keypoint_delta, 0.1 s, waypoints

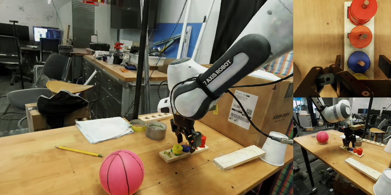R 194 377 617, 26 95 16, 52 0 -86, 63. Camera 406, 3 30 95, 99 -10 0

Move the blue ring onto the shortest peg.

R500499500499500503503499495
